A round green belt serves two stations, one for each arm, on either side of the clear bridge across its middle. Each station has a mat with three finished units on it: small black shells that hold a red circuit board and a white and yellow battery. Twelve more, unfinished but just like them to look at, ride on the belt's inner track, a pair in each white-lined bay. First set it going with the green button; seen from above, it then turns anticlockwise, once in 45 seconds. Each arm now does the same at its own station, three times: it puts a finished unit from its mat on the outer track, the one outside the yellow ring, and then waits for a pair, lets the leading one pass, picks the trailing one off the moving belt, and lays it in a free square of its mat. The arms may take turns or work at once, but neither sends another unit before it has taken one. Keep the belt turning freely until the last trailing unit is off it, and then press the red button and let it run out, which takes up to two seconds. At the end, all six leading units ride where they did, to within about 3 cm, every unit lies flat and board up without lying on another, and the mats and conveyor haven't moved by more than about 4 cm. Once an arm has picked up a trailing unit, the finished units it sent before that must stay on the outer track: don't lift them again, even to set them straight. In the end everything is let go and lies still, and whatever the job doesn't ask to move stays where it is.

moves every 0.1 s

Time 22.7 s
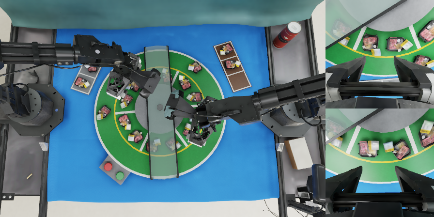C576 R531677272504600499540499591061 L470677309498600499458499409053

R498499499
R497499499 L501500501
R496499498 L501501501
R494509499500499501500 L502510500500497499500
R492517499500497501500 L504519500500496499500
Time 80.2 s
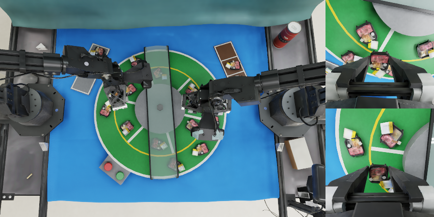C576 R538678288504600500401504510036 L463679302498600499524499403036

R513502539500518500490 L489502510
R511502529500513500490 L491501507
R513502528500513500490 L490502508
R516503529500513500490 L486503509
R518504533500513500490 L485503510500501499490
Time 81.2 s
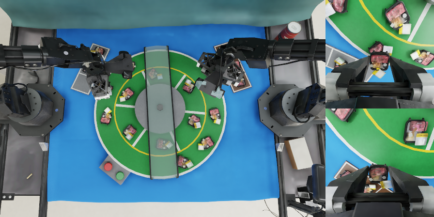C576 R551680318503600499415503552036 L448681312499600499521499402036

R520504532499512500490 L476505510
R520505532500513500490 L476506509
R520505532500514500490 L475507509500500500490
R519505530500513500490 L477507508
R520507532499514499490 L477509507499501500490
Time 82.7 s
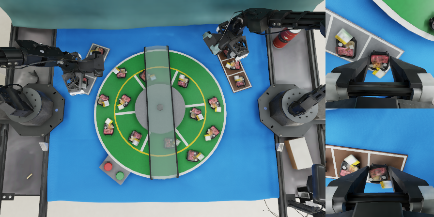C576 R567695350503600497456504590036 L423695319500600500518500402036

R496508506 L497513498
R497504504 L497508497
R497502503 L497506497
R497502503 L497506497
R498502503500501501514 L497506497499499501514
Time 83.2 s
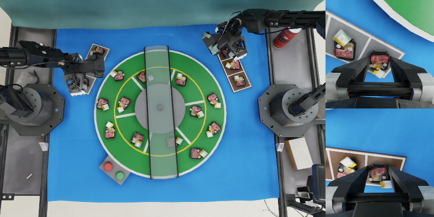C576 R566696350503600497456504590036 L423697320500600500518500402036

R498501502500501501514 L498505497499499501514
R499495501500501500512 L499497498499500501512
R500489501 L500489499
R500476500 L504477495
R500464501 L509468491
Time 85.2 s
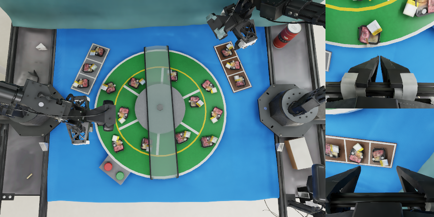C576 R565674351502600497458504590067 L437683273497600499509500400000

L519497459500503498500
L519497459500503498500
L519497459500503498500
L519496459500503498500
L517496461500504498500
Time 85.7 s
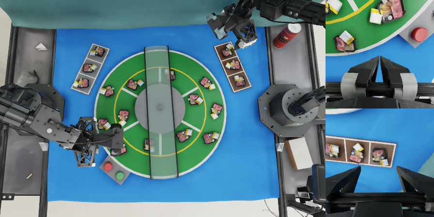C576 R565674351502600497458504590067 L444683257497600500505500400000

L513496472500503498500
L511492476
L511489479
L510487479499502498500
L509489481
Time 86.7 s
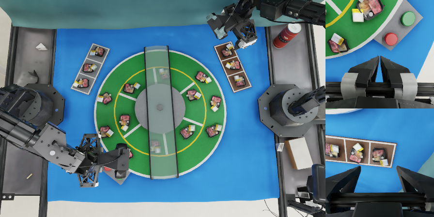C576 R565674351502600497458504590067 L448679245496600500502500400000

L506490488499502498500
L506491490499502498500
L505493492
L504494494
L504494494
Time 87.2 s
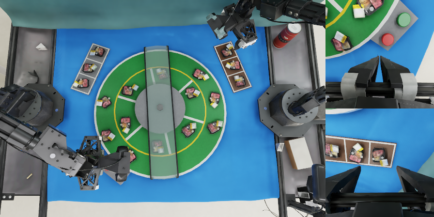C576 R565674351502600497458504590067 L449678243496600500502500400000

L503494495
L503495495
L502495496
L502497498
L501497499
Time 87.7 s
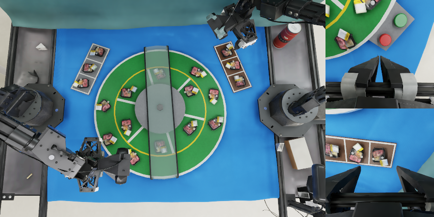C576 R565674351502600497458504590067 L450677242497600500501500400000

L501498499
L501498500
hold
hold
hold
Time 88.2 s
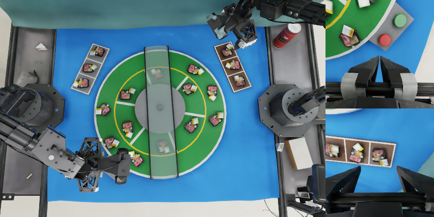C576 R565674351502600497458504590067 L450677242497600500501500400000

L501504499
L503509498
L504516497
L503522497
L503526497
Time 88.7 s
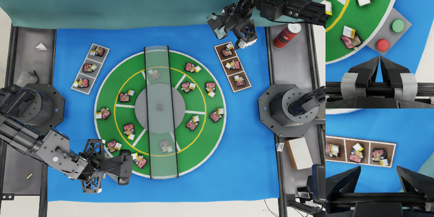C576 R565674351502600497458504590067 L452680241499600499501499400000

L504528497
L502525498
L500521500
L498517501
L496515502
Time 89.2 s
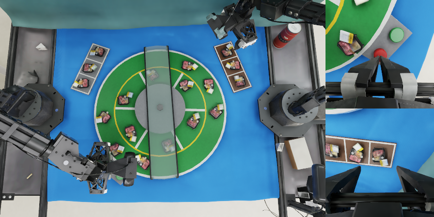C576 R565674351502600497458504590067 L454686239500600499501499400000

L494513503
L493513504
L493512504
L493512504
L493511504
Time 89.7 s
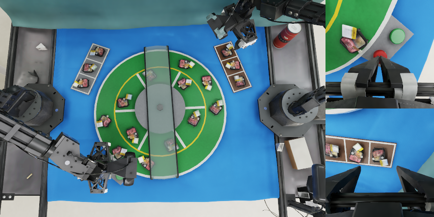C576 R565674351502600497458504590067 L454688239500600498501498400000

L493511504
L493493504
L494476504
L496454503501500501540
L499440501500500499540
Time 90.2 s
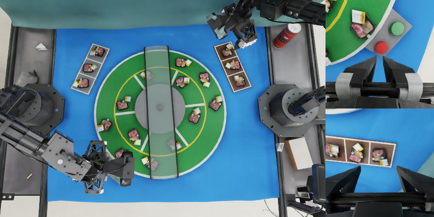C576 R565674351502600497458504590067 L452679240498600500500500400020

L500458500500499499540
L500481501500499500537
L500497501500500500524
L500499501500500500510
hold
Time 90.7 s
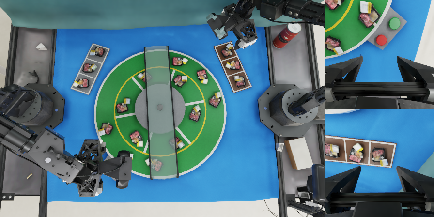C576 R565674351502600497458504590067 L452671240498600500501500400066

hold
hold
hold
hold
hold
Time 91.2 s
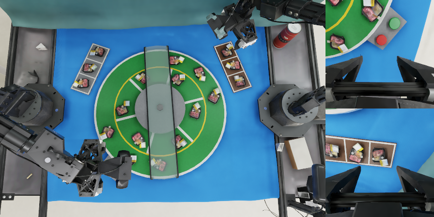C576 R565674351502600497458504590067 L452671240498600500501500400066

hold
hold
hold
hold
hold
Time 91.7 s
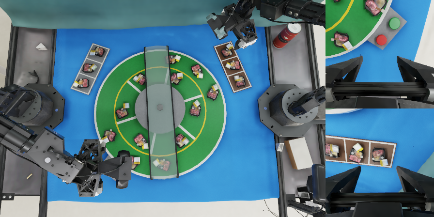C576 R565674352502600497458503590067 L452671240498600500501500400066

hold
hold
hold
hold
hold
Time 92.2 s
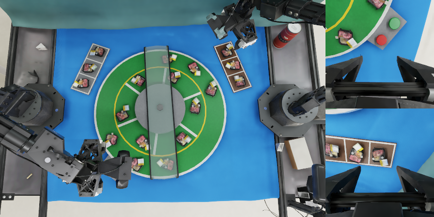C576 R565674352502600497458503590067 L452671240498600500501500400066

hold
hold
hold
hold
hold
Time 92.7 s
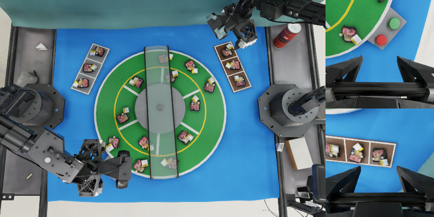C576 R565674352502600497458503590067 L452671240498600500501500400066

hold
hold
hold
hold
hold
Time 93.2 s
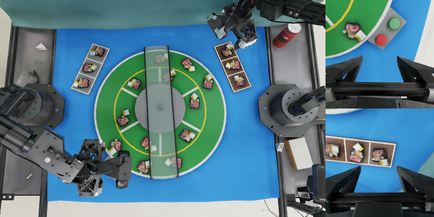C576 R565674352502600497458503590067 L452671240498600500501500400066

hold
hold
hold
hold
hold
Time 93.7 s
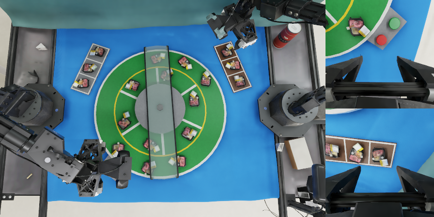C576 R565674352502600497458503590067 L452671240498600500501500400066

L500505500500500500460
L499510500500500500460
L498522502500500501460
L496532503501500502466
L495534504501500502478
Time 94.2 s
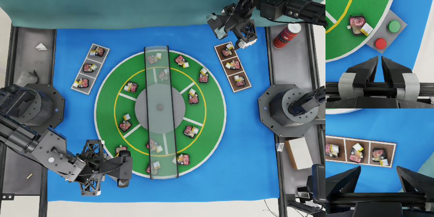C576 R565674352502600497458503590067 L453676240500600498501498400002

L494530503501500502495
L497529501
L500532500502500503500
L500528500502500503500
L498523501
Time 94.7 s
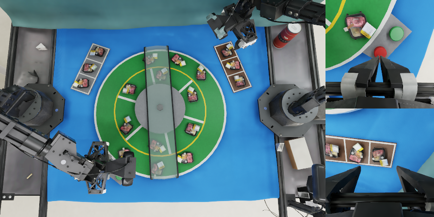C576 R565674352502600497458503590067 L454685239500600498501498400000

L497518502
L495517503
L494515504
L494513504
L494512504
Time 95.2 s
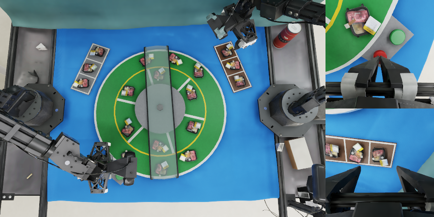C576 R565674352502600497458503590067 L454688239500600498502498400000

L493512504
L493511504
L493511504
L493493504
L493476504502501503500
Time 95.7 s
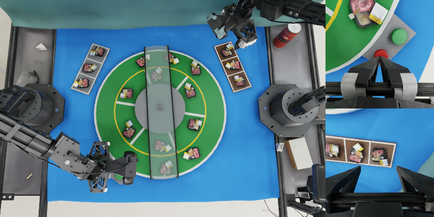C576 R565674352502600497458503590067 L453689240499600499502499400000

L496454502501501501540
L500440500500501500540
L500458499500500500540
L500481500500500500537
L500497500500500500524
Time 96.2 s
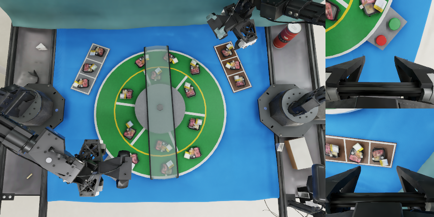C576 R565674352502600497458503590067 L452672240498600500501500400060

L500499500500500500511
hold
hold
hold
hold
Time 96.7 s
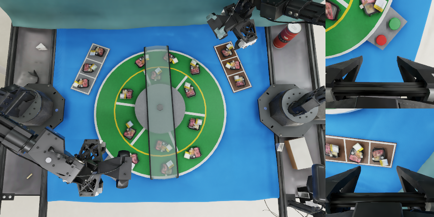C576 R565674352502600497458503590067 L452672240498600500501500400066

hold
hold
hold
hold
hold
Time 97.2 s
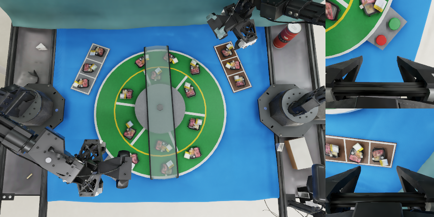C576 R565674352502600497458503590067 L452671240498600500501500400066

hold
hold
hold
hold
hold
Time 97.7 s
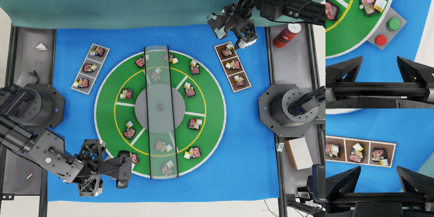C576 R565674352502600497458503590067 L452671240498600500501500400066

done
